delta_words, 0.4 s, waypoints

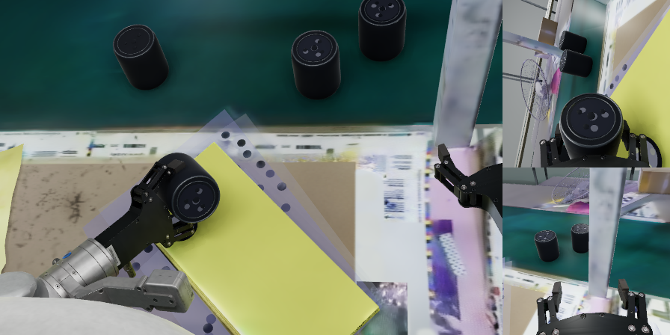R 154 650 373, -20 24 95, 98 -2 21, 71. L -204 743 395, 62 27 74, 15 88 -45, 70. Camera 832, -13 86 49, 99 15 0

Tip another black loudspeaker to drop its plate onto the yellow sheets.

L left 3 near 11 tipaway 7 cw 4 tipleft 7 close 41
